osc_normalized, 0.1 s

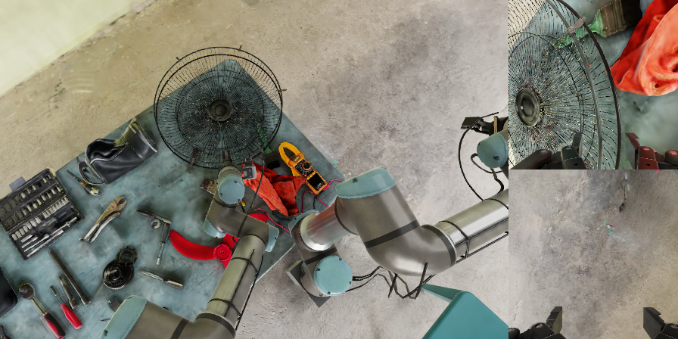R 42 -919 307, 25 -25 -93, 89 45 12, 88. L 520 -268 113, 47 -24 -85, -72 46 -53, 50. Camera 173 -110 1289, 22 -18 -96, -64 -77 0

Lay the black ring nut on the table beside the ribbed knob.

[0.000, 0.000, 0.000, 0.000, 0.000, 0.000, -1.00, 0.000, 0.000, 0.002, 0.000, 0.000, 0.000, -0.99]
